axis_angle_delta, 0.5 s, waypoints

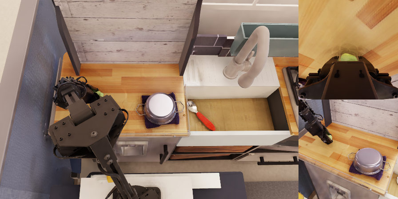R 309 117 158, 27 -31 -91, 76 65 0, 30. Camera 0 -3 838, 40 -5 -91, -2 -100 5

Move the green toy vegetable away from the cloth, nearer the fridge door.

position: -0.1 0.1 -0.1; rotation: -0.38 0.58 0.72 0.3; gripper: 5.0
